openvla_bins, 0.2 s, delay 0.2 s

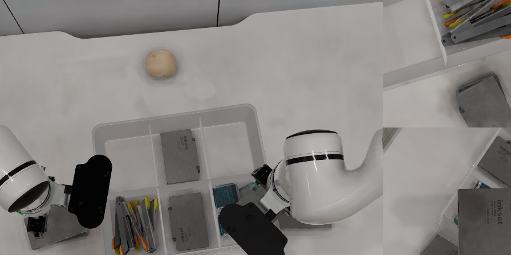R 134 106 824, 4 21 98, -69 -70 18, 59. L -243 133 862, -16 27 95, -11 95 -29, 62. Camera 939, 0 -32 -95

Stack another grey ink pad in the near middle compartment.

100 126 131 132 117 82 176 122 132 128 127 126 119 255
